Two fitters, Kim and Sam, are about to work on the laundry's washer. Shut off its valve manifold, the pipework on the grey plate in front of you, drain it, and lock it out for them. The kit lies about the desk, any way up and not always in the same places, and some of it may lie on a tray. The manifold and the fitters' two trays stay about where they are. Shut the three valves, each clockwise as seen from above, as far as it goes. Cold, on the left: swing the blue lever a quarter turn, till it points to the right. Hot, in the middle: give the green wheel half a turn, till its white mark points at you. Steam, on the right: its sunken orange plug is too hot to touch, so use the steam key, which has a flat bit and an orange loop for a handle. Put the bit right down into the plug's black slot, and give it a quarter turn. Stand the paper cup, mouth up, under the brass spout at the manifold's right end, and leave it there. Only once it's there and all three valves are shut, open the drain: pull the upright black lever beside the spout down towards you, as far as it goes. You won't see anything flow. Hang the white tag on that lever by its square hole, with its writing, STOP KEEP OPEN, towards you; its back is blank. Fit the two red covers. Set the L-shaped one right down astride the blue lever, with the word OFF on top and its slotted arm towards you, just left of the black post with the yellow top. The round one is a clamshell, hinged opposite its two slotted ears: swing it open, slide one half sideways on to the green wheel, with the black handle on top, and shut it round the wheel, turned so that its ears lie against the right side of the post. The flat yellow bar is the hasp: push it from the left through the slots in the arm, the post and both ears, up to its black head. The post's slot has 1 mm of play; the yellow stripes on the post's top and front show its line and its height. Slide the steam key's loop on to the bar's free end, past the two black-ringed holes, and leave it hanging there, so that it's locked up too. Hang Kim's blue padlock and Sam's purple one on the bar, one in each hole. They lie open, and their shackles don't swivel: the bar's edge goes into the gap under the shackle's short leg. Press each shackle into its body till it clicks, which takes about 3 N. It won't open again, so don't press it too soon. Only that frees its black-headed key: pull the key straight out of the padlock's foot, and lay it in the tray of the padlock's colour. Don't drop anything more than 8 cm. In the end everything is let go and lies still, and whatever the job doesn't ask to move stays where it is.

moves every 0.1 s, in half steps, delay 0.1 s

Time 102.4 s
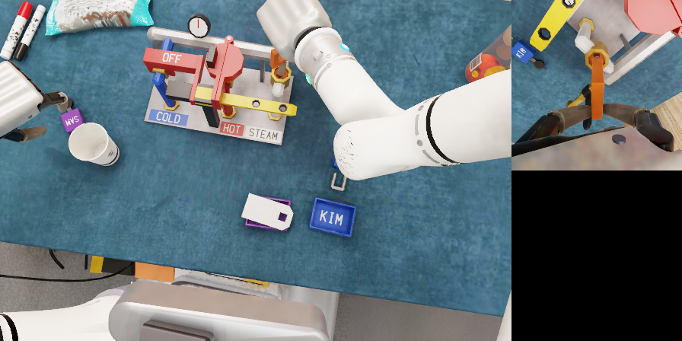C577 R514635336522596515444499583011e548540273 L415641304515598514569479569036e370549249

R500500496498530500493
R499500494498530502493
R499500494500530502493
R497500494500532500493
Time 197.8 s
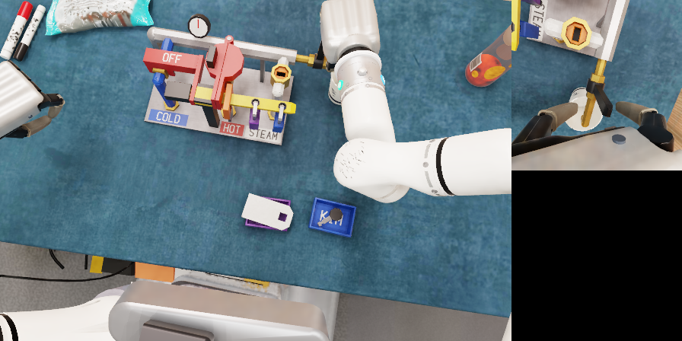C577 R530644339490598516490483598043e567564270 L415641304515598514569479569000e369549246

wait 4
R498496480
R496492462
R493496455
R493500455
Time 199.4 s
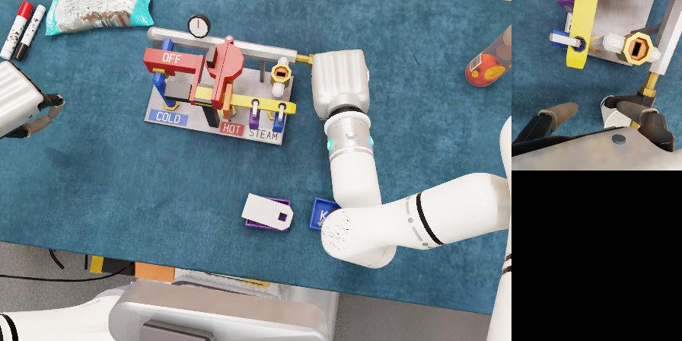C577 R527650320490598517491482598045e567576269 L415641304515598514569479569000e369549246

R497516490
R499516490
R499518490
R499518492
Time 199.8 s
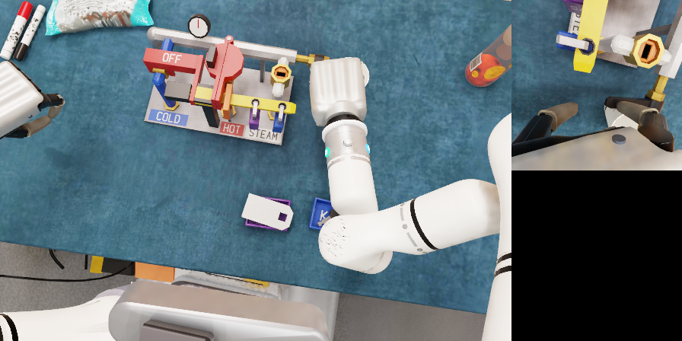C577 R526653319490598517491482598045e566579268 L415641304515598514569479569000e369549246

R499518492
R499518490
R499514492
R499508494
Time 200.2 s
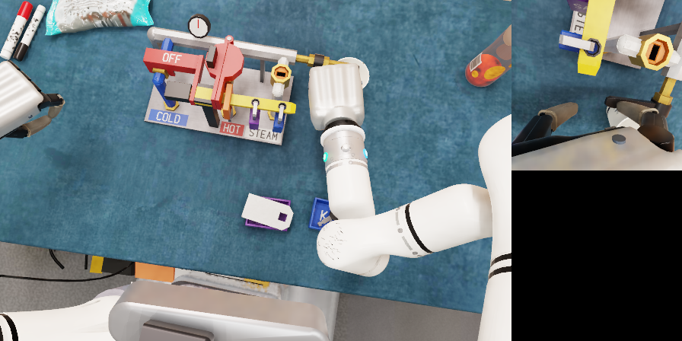C577 R526655318490598517491482598045e566581268 L415641304515598514569479569000e369550246

R500506496
R500506496
R500504496
R500504496
R500504496
R500504496
R500504496
R500504496
R500504496
R500504496
R500504498
R500502498
R500502498
R506478497 L545520485489498491540
R514454496 L587540470480496482540
R548442484504488498500 L610550463475496479540
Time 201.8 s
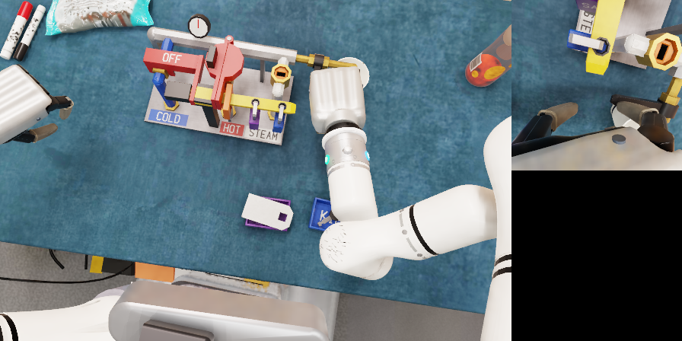C577 R527654316490598514490485598045e568578267 L421644302518598510567480571022e368552247

R581442470505474495500 L607550465473496479537
R607458453503468490500 L608548463471496477526
R605462449505466489500 L608548463473496479512
R604472443507464493500 L608548463473494479505
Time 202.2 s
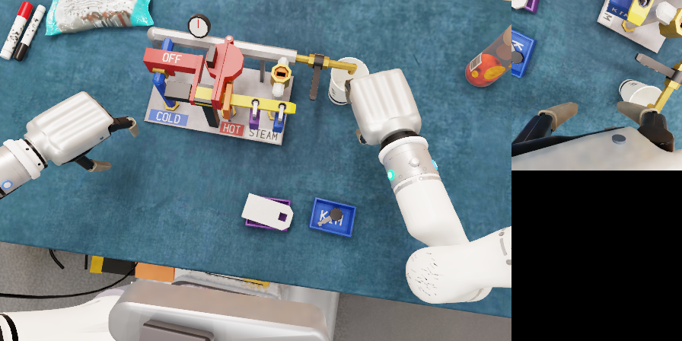C577 R543646307490599513473485595045e582562259 L442655294532595493563485576063e369566250

R604476442511462495500 L610546463471494477500
R605482435513462492500 L610546463471496477500
R601482436514462496500 L610546463473496477500
R556486465510476497500 L610546463473494477500
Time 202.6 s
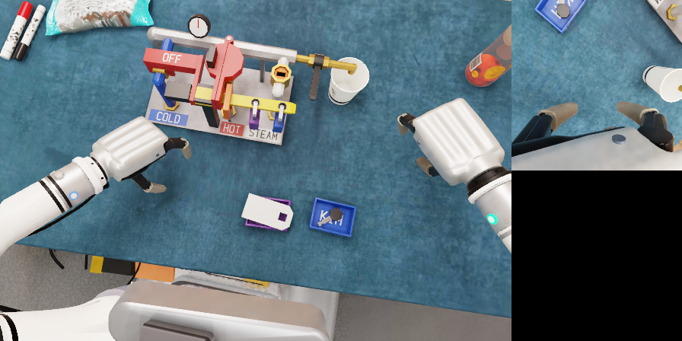C577 R565643293488598514450481585045e592554246 L464665287546586477558491581064e374585253

R513488494507490495500 L610546463473494479500
R491486507506496501500 L610546463473496479500e568586512
R493488509 L610546463473496477500e574580511
R495488509 L567526474486498487500
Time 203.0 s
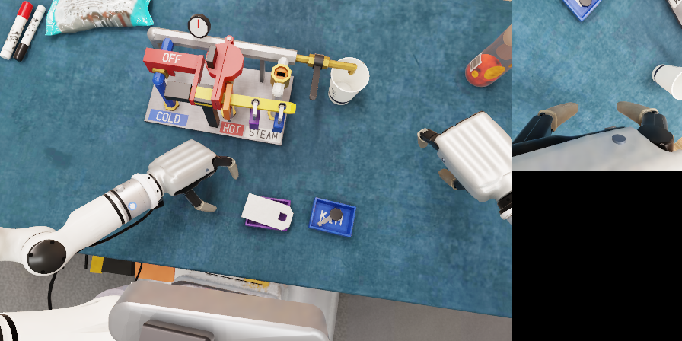C577 R570643289489598515445481581045e594555243 L486675280559572463554498584064e384602255

R495488507 L523504489
R496492504
R498496504
R500496504
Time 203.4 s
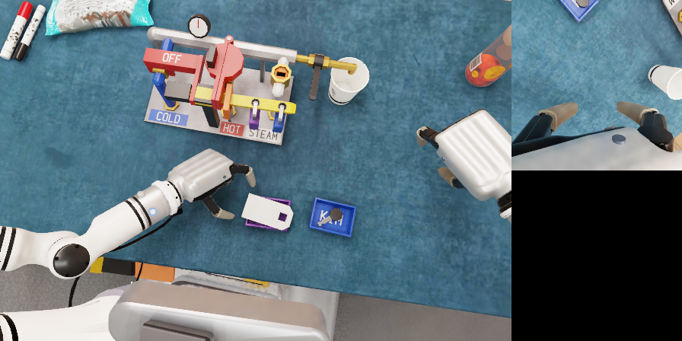C577 R570642290488598517444479580045e594555243 L492677278562568461554499584064e389607255

R500498502
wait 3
L511512493
L521522488
L524520483
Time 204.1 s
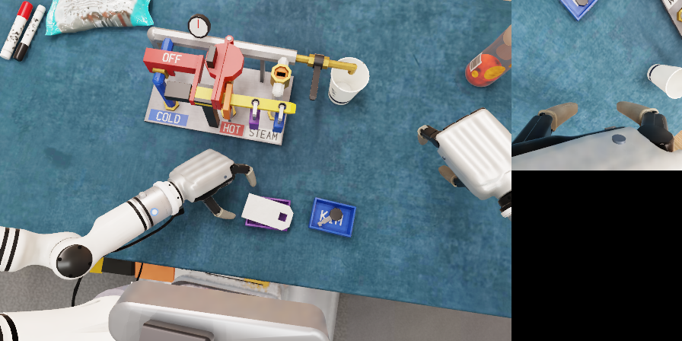C577 R570641290488598517444479580045e594555243 L493678277562568462553500585064e390608254

L520516486
L515514488
L513512490
L507504495
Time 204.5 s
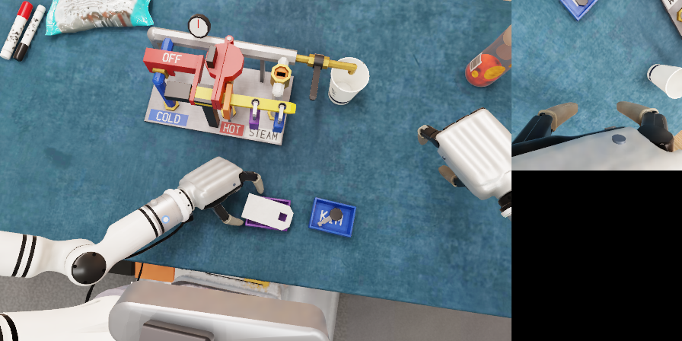C577 R570641290488598517444479580045e594555243 L496682275562568461553500585064e393612253

L504500496
hold
hold
L502500498500502500460
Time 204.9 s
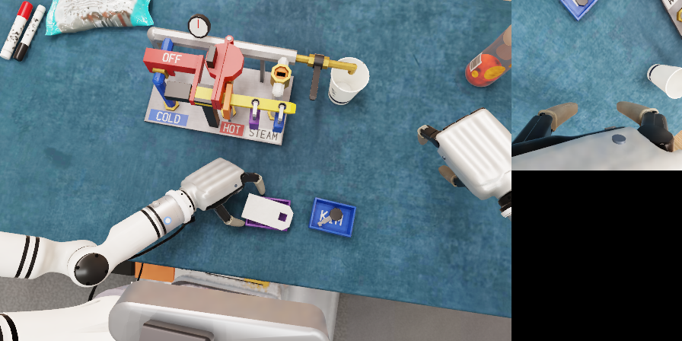C577 R570641290488598517444479580045e594555243 L496682275562568461553500585064e394612253

L502500498500502500460
L502500498500502500460
L500500500500500500460
L500500500500500500460
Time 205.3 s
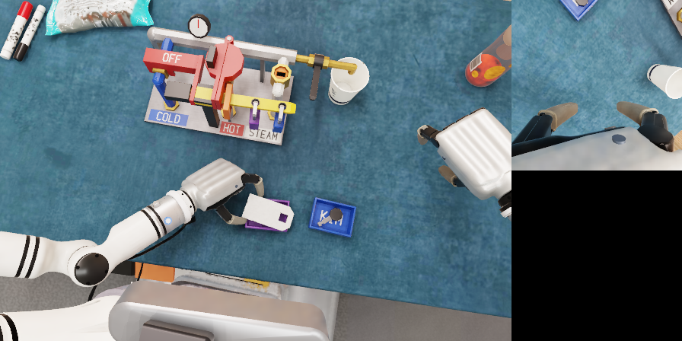C577 R570641290488598517444479580045e594555243 L497682274562568461554500584051e394612253

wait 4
L500486500
L500470500
L498464504
L496464504
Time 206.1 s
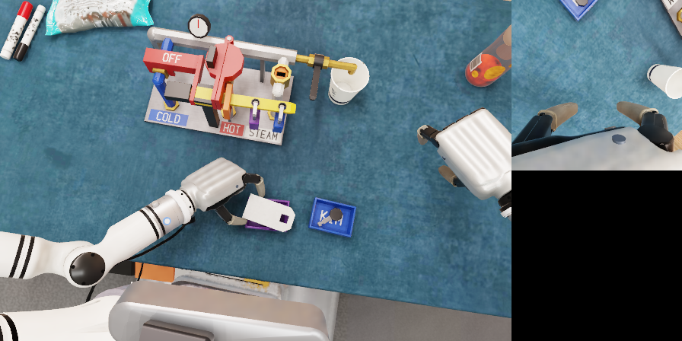C577 R570641290488598517444479580045e594555243 L497678274562568461554499584051e393611253

L498480502
L498494504
L498500504
L498500504
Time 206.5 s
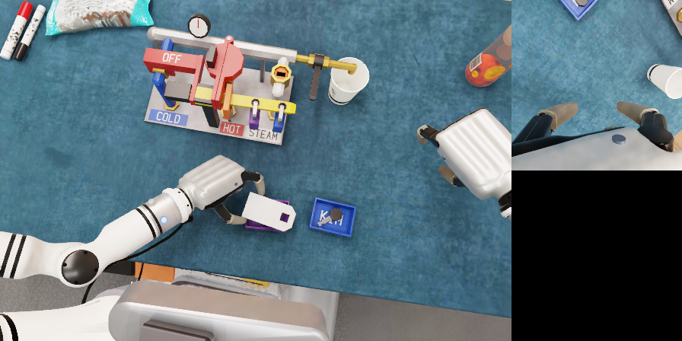C577 R570641290488598517444479580045e594555243 L497675274562568461554500584051e391609254

hold
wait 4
R476500501480506522484 L507468507482496480490
R454502503463514545484 L516438512463494462490
R454504505459516547492 L516430516465496460490
